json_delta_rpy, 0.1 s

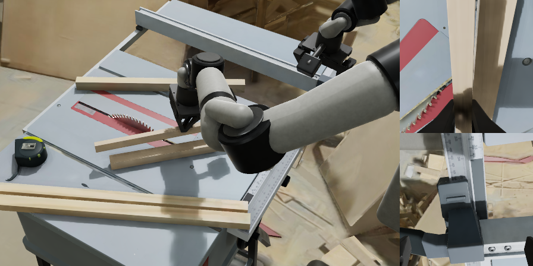R 307 -179 116, 1 -1 -100, 100 0 1, 89. L 489 130 70, 9 10 -99, -80 60 -2, 12. Camera -40 770 931, 41 -55 -73, -79 -61 1

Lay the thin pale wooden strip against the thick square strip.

{"left": {"position": {"x": -1.2, "y": -6.8, "z": -1.8}, "rotation": {"roll": -0.1, "pitch": -0.1, "yaw": -0.5}, "grip": 0.09}}
